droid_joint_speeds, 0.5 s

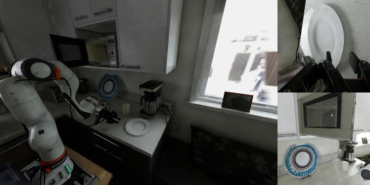R joints -20 -6 19 -157 -95 132 55, 436 -151 80, 36 -77 -52, -23 47 -85, 37. Camera -152 -677 648, 82 44 -36, 47 -89 -2

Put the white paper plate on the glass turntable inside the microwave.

[0.00, 0.10, -0.01, 0.01, -0.13, -0.09, 0.09, 0.59]
